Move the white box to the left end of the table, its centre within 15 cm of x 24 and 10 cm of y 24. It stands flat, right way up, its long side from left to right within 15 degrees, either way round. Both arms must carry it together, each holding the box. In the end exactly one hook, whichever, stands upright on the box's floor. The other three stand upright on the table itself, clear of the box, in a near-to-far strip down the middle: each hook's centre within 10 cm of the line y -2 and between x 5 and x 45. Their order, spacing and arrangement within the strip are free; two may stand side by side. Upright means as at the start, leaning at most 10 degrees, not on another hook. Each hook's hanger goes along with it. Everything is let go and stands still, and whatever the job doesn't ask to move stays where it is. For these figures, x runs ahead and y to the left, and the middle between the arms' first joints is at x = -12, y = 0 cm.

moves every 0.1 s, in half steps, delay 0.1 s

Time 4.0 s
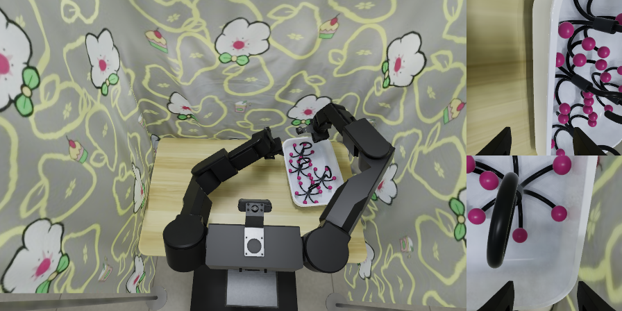C562 R597770417504600508489493599044e616686355 L554772394553585496585447508044e467746365

R498506507 L508504501
R499502508 L504504502e503488508
R496500508 L500506503e500488507
R495502506 L493506508
R496502508 L493508508
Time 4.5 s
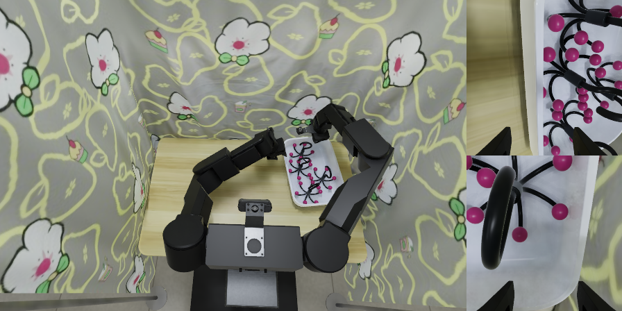C562 R598770417505600507490493599044e615687355 L557772392554584494584447507044e469745366

R498502504 L495508506
L494506505
L496504505
L496502505
L497502502
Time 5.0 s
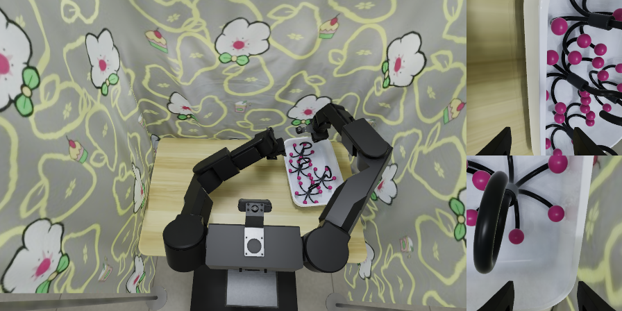C562 R598771418505600508490493599044e615687355 L556773393553585495585448508044e469744366

hold
hold
hold
L504508499
L512516499500500497500
L526536495502498496500
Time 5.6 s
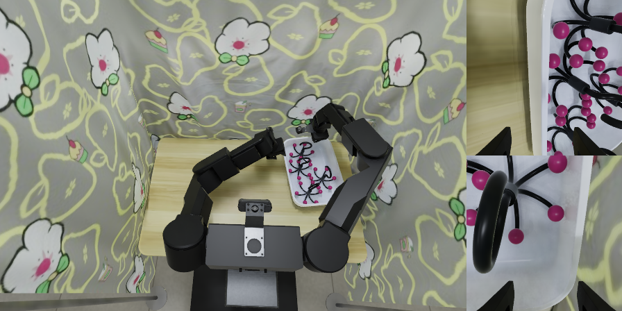C562 R598771418505600508491493599044e615687355 L556773394552585496585448507044e469745366

L534550489502496493500
L534542479497500492500
L531528484497500492500
L526518498500496493500
L527522492496498495500
